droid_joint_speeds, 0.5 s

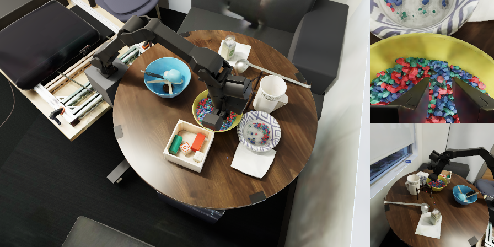R joints 13 131 114 -53 0 0, 514 122 65, 34 8 -94, 23 -97 0, 20. Camera 702 -289 872, -31 33 -89, 74 68 0

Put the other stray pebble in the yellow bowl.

[0.00, -0.55, -0.36, -0.10, 0.01, 0.00, 0.77]
